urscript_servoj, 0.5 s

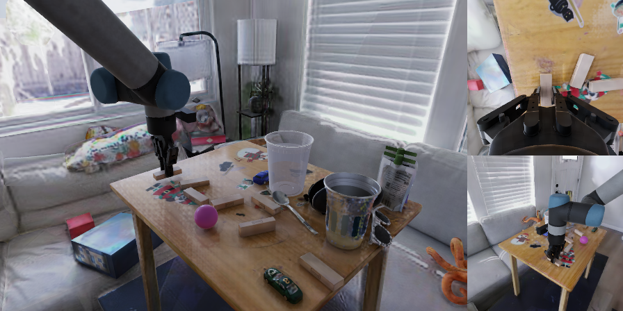R joints -172 -66 111 -135 -90 19, 526 216 32, 0 1 -100, -18 -98 -1, 23. Camera 126 -455 388, 65 66 -39, 71 -71 -2
servoj([-2.9934, -1.1564, 1.9311, -2.3500, -1.5643, 0.3250])
rq_move(187)

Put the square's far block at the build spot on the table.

servoj([-2.9923, -1.1515, 1.9258, -2.3418, -1.5670, 0.3262])
rq_move(141)
